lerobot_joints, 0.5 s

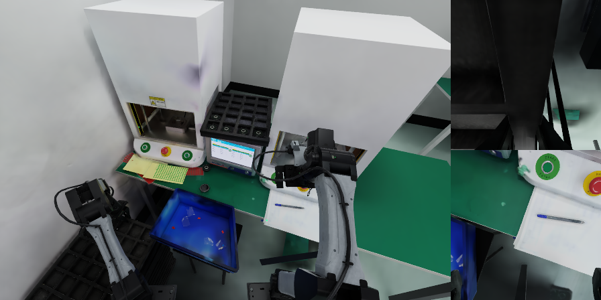R joints -12 77 98 -84 -7 -10, 274 -267 310, 45 3 -89, 1 -100 -3, 98. L joints 36 155 110 -63 11 -34, 344 441 -121, -13 -32 -94, 95 -32 -3, 19. Camera -93 -21 829, 70 -4 -71, -3 -100 3
{"right_j1.pos": -12.0, "right_j2.pos": 77.3, "right_j3.pos": 97.8, "right_j4.pos": -84.5, "right_j5.pos": -6.9, "right_j6.pos": -10.4, "right_grip.pos": 100, "left_j1.pos": 35.8, "left_j2.pos": 154.5, "left_j3.pos": 109.7, "left_j4.pos": -62.7, "left_j5.pos": 10.6, "left_j6.pos": -34.2, "left_grip.pos": 19}

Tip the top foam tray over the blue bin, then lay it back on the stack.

{"right_j1.pos": -12.0, "right_j2.pos": 77.3, "right_j3.pos": 97.8, "right_j4.pos": -84.5, "right_j5.pos": -6.9, "right_j6.pos": -10.4, "right_grip.pos": 100, "left_j1.pos": 35.6, "left_j2.pos": 154.6, "left_j3.pos": 110.1, "left_j4.pos": -63.7, "left_j5.pos": 10.6, "left_j6.pos": -34.4, "left_grip.pos": 0}
